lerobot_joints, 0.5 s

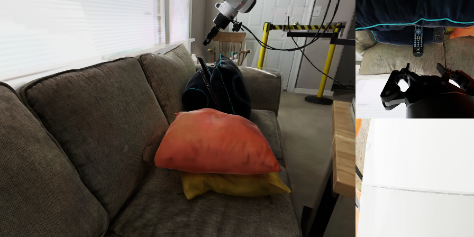R joints -30 46 4 -77 35 143 -70, 775 -326 455, 54 16 -83, -30 95 -2, 88. Camera 202 788 571, 51 -75 -41, -83 -56 0
{"j1.pos": -30.0, "j2.pos": 45.6, "j3.pos": 4.2, "j4.pos": -76.8, "j5.pos": 35.0, "j6.pos": 143.1, "j7.pos": -69.6, "grip.pos": 100}

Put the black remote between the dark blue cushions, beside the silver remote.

{"j1.pos": -30.0, "j2.pos": 46.1, "j3.pos": 4.2, "j4.pos": -76.1, "j5.pos": 35.1, "j6.pos": 143.2, "j7.pos": -69.8, "grip.pos": 100}
